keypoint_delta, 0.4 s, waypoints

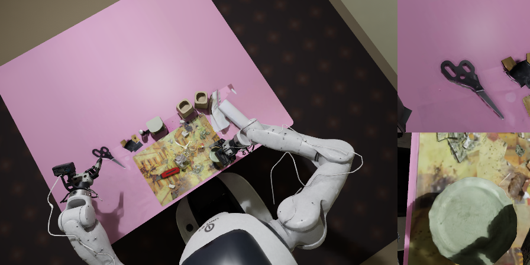R 88 1131 20, -65 62 -44, -55 2 83, 115. L -480 970 -4, -21 54 81, 96 -3 26, 120. Camera 1202, 0 99 12, 100 0 0

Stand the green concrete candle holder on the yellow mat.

R551459502480533532480463534
